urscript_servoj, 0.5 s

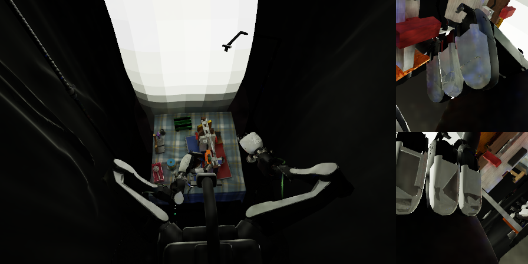R joints -58 -28 36 16 52 -81, 391 -227 132, 18 42 -89, -88 -34 -34, 84, tips 38 130 72, 41 20 87, 26 79 3, 39 82 -12, 57 74 -22. L joints 55 -77 33 139 91 -136, 311 -34 147, 14 -98 12, 99 15 2, 11, tips 24 -91 78, 24 -57 82, 19 -76 14, 35 -76 4, 52 -75 -7. Camera -126 46 1162, 52 -3 -85, -4 -100 1
servoj([-1.0112, -0.4851, 0.6252, 0.2825, 0.9141, -1.4159]) # right
rq_move(26) # right
set_thumb([0.038, 0.130, 0.072]) # right
set_index([0.041, 0.020, 0.087]) # right
set_middle([0.026, 0.079, 0.003]) # right
set_ring([0.039, 0.082, -0.012]) # right
set_little([0.057, 0.074, -0.022]) # right
servoj([0.9648, -1.3453, 0.5738, 2.4321, 1.5962, -2.3696]) # left
rq_move(225) # left
set_thumb([0.024, -0.091, 0.078]) # left
set_index([0.024, -0.057, 0.082]) # left
set_middle([0.019, -0.076, 0.014]) # left
set_ring([0.035, -0.076, 0.004]) # left
set_little([0.052, -0.075, -0.007]) # left

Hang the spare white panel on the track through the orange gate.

rq_move(12) # right
set_index([0.041, 0.021, 0.087]) # right
servoj([0.9840, -1.3538, 0.5611, 2.4505, 1.6126, -2.3740]) # left
rq_move(180) # left
set_thumb([0.024, -0.094, 0.079]) # left
set_index([0.024, -0.055, 0.083]) # left
